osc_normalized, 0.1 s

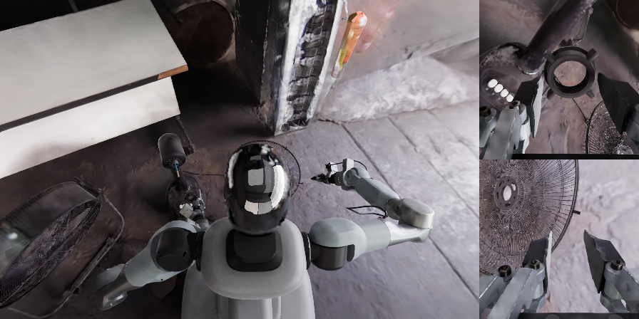R 479 -370 212, 39 40 -83, -4 -89 -45, 28. L 325 260 322, 82 32 -47, 56 -64 53, 47. Camera -190 41 1591, 50 -1 -87, -1 -100 0

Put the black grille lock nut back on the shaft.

[0.000, 0.000, 0.000, 0.000, 0.000, 0.000, 0.39, 0.003, 0.056, 0.105, 0.034, -0.112, -0.014, 0.94]
